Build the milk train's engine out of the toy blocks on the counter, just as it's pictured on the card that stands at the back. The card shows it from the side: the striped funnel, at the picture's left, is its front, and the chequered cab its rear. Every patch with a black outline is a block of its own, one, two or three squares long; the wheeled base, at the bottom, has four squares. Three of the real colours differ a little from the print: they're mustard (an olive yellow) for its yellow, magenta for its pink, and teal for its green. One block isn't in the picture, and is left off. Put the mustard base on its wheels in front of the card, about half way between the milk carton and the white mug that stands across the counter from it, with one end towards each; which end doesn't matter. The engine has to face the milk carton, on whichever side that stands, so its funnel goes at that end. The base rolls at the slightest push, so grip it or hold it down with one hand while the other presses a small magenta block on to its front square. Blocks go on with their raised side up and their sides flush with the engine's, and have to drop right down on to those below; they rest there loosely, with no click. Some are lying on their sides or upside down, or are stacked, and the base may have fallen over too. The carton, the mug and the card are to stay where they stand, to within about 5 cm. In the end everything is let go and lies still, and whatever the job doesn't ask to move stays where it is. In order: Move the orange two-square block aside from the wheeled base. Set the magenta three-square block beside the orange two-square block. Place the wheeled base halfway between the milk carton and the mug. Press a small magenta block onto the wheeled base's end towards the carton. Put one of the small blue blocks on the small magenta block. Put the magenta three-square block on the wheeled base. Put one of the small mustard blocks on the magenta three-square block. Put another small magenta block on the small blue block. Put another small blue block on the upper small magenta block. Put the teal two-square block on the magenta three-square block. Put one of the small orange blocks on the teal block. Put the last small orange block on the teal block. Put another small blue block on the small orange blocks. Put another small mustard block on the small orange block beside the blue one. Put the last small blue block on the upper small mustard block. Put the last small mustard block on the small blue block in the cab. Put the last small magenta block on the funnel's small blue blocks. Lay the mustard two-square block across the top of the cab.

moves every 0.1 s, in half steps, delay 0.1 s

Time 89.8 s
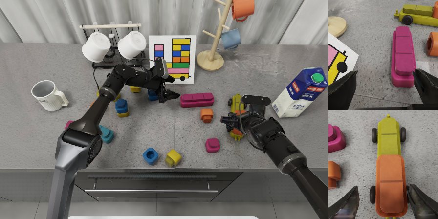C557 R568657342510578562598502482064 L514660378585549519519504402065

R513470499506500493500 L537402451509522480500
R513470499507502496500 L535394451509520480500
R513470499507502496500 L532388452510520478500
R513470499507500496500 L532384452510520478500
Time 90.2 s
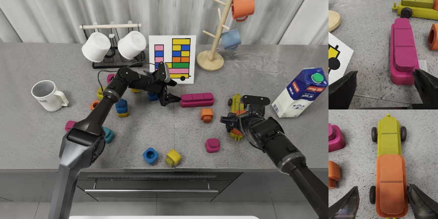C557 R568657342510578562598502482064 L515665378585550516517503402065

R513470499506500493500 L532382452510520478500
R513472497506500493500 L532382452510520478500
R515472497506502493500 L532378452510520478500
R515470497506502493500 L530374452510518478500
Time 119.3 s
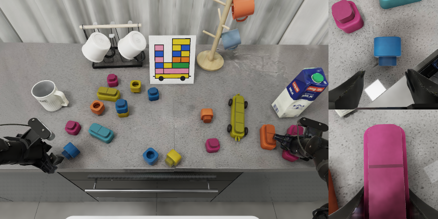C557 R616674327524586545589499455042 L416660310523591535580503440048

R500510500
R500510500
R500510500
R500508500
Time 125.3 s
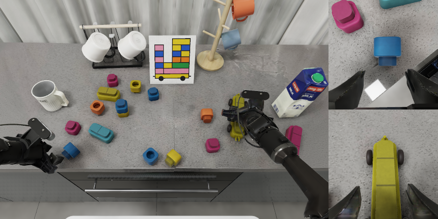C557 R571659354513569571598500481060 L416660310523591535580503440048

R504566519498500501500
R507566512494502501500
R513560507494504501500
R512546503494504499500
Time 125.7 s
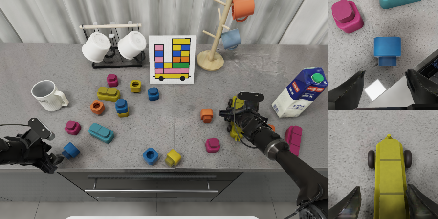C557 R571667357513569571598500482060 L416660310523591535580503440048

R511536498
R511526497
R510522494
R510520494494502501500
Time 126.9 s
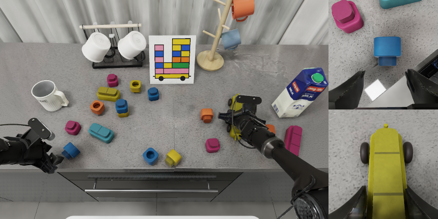C557 R572672357514570570598499481042 L416660310523591535580503440048

R502500499500502500460
R502500499500500500460
R502500499500500500460
hold
hold
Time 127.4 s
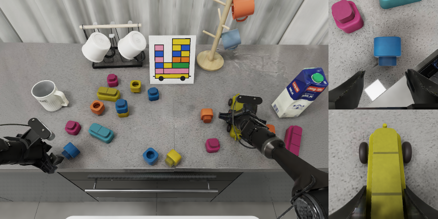C557 R573672357514570570598499480042 L416660310523591535580503440048

R500480502
R499458504502500500490
R492428517498494493490
R486402532495488488490
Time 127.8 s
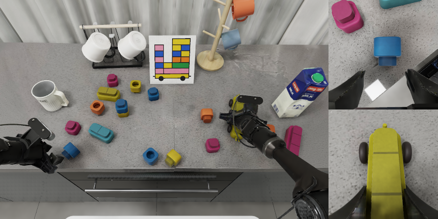C557 R574670357516572567598497479042 L416660310523591535580503440048

R466398537489476485490
R451410533484468488490
R436436526482460491490
R427454519481456493490
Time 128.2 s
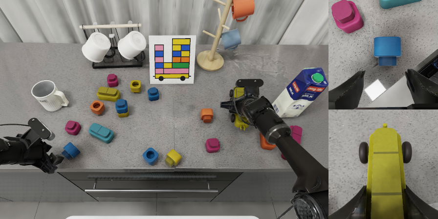C557 R570657361514579560599489492042 L416660310523591535580503440048

R422464516484454498490
R421466514485452501490
R419468513489452503490
R417468513493450504490
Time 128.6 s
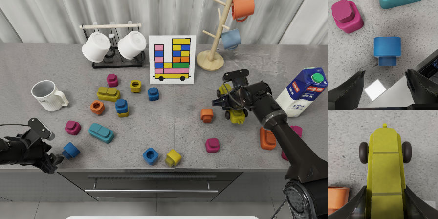C557 R559655361502587549598488518042 L416660310523591535580503440048

R413470512496450509490
R411472509497450512490
R410472507499450514490
R406472504500450516490
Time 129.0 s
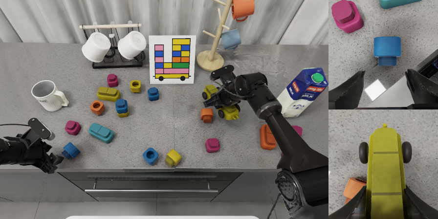C557 R548655361488591540590493543042 L416660310523591535580503440048

R405470500502450519490
R404470497503448521490
R402468495507448522490
R401466492508448525490
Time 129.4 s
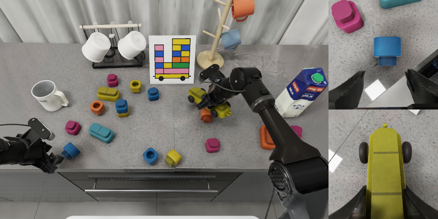C557 R537656360472591531576501565042 L416660310523591535580503440048

R403464491510450527490
R403462491512450528490
R406462489513452530490
R406462487515452530490
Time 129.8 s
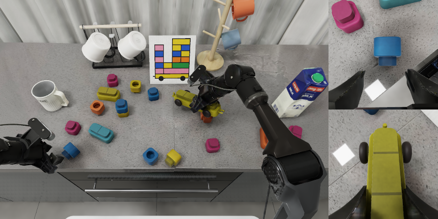C557 R526656359458588522556506583042 L416660310523591535580503440048

R406460487517454533490
R406458487519454533490
R409458486520454536490
R411458485520456536490
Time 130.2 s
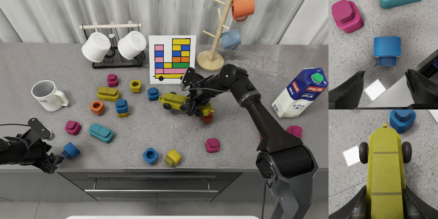C557 R516657358445582515534505594042 L416660310523591535580503440048

R415462485520456536490
R418466488521458534490
R436474491516468529490
R451476490509478523490
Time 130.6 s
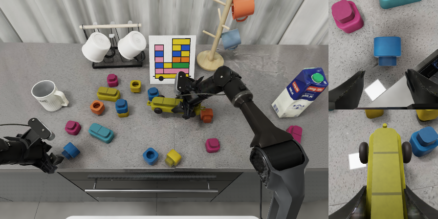C557 R508661358435576508512500599042 L416660310523591535580503440048

R464474489506486518490
R465470490504490517490
R465468490504492517490
R465468490502494519490
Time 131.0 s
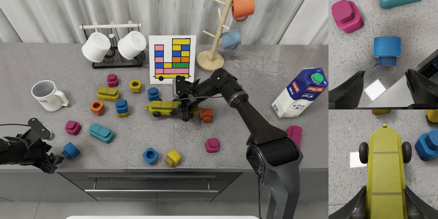C557 R508664358435576505507499600042 L416660310523591535580503440048

R467470490502494519490
R467470490500494518490
R467468490500494516490
R467462490502496519490
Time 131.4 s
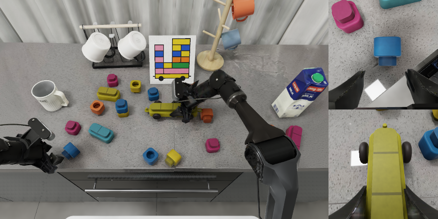C557 R508667358436577503504500600042 L416660310523591535580503440048

R467454490502498519490
R467450490504498519490
R467450490502498519490
R467450490502498519490
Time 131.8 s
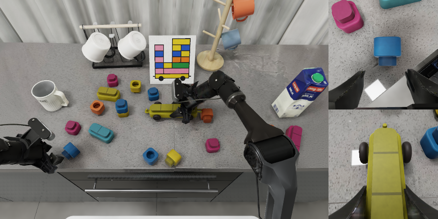C557 R508668358436577503504500600042 L416660310523591535580503440048

R467450490502498519490
R471452491502498517490
R477458494503500515490
R486470497502500511490
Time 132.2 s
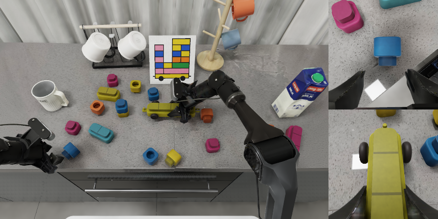C557 R505664357432573503504499600042 L416660310523591535580503440048

R492482500501500506490
R498494500
hold
hold
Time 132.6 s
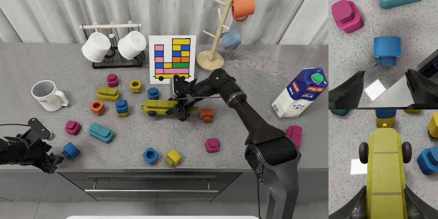C557 R504662357430571504504498600042 L416660310523591535580503440048

hold
R500520498
R500534498499498498490
R500536498
R500536498
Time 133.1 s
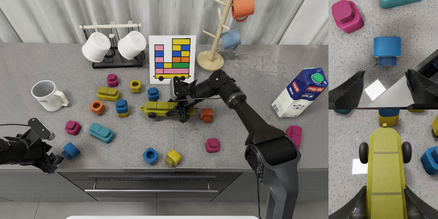C557 R504663356430571502502499600042 L416660310523591535580503440048

R498538500496500499490
R498536500
R498534500
R498534500
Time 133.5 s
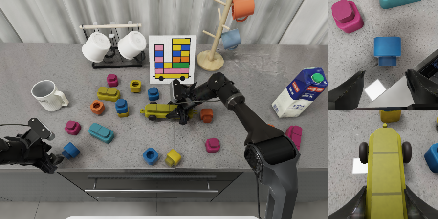C557 R504667356430571501501499600042 L416660310523591535580503440048

R500534500
R500534500
R500534500
R500528500
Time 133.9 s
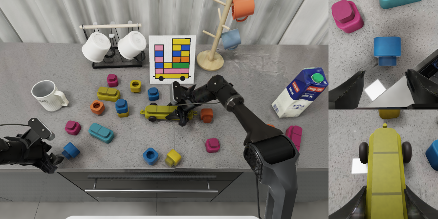C557 R504669356430571502502499600042 L416660310523591535580503440048

R500524500
R500520500
R500518498
R500516498
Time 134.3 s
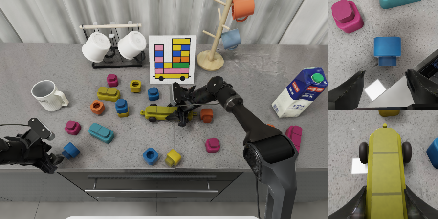C557 R504670356429571502502499600042 L416660310523591535580503440048

R500516498
R500514498
R499510498
R498506500
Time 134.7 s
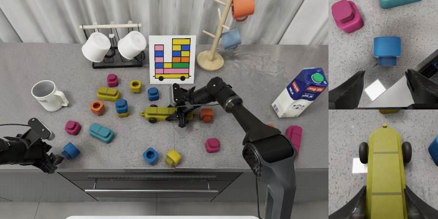C557 R504672356430571502502500600042 L416660310523591535580503440048

hold
hold
hold
hold
R502502500500500498523 L510494519503508497517
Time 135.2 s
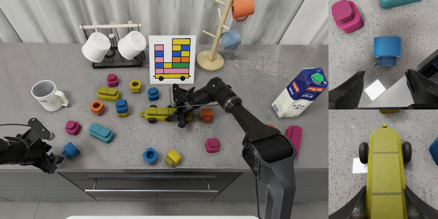C557 R504672356430571502502500600042 L416660310523591535580503440048

R502502500500500498523 L520488538507514496517
R500496500500500498519 L535480560510524492509
R502490500 L544474572513528491500
R502486500 L543476568513524491500
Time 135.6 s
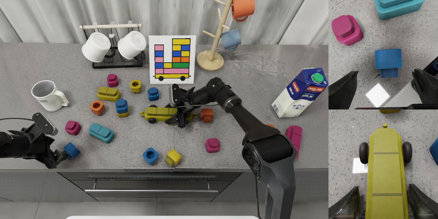C557 R503672356430571502502500600063 L420658317529589535574503433064

R508472500 L550476566513524491500
R513458499502500500500 L556474567513526491500
R517450498 L556472567515526489500
R501436494507508506500 L561472564515526489500
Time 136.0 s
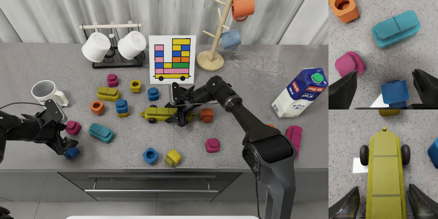C557 R504669356430571502502500600063 L427656327538586535564503423064

R483426492512516509500 L567472564515526487500
R472428489514518512500 L566472557515524489500
R458430488515524516500 L571470554515524487500
R448432483514528520500 L576468553515524487500
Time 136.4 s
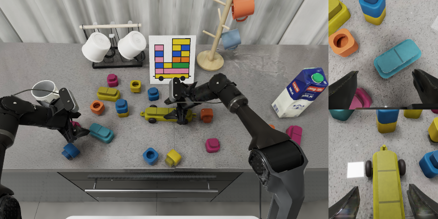C557 R500658354427567511510494599063 L436654337547582533554503416064

R454442487514528520500 L571468548515520487500
R459440484513530522483 L575468545515522487500
R465440481513532522483 L580468544516522485500
R474446488512530519492 L571468538515520487500
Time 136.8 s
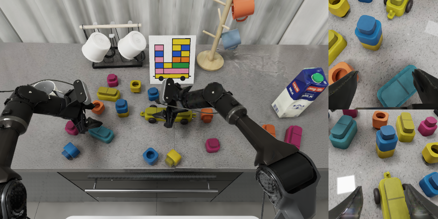C557 R492650349423558526524489596047 L447653344556577530543504410064

R483446486510534519500 L576466535516520485500
R490448481509538521500 L582464534516520485500
R497458485508532516500 L571462528515518487500
R509460482508534516500 L576462525514518485500
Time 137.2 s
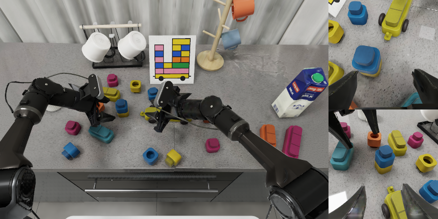C557 R488643344423549540540489591047 L458653349563573526533504406064

R518462476506538518500 L585460525516518483500
R520470484505532514500 L572460518514516485500
R531476481505536514500 L577458515514516485500
R543480474505540514500 L583456516516518483500
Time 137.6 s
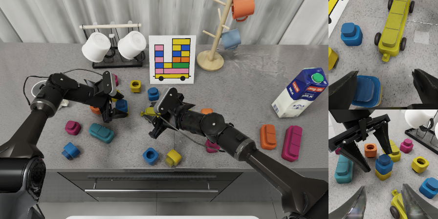C557 R490638339426542553556493583047 L468654353569570521525505403064

R563490468505546512500 L592456512516520483500
R572494466506546508500 L594456511517520481500
R556498481508534502500 L568454506514514485500
R559504486511530498500 L561454504514512485500
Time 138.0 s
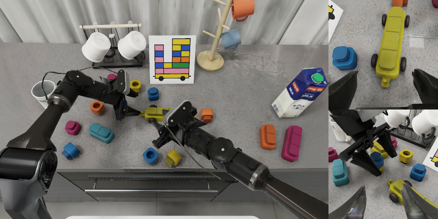C557 R499636331438536569574499567047 L481655355574565515515506401064

R566508483514528495500 L559452502514512485500
R564508483514526491500 L558452500514510485500
R568510484514526491500 L556452497512510484500
R572514485513528491500 L552450496512510486500
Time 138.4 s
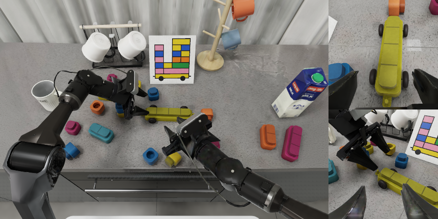C557 R510638326448534578584500555047 L487656356577563512510507401064

R578518484511528490500 L550450498512510486500
R579520486511530490500 L545454494512508486500
R579520488511528490500 L541458493512508486500
R579520488511528490500 L537458493509508488500
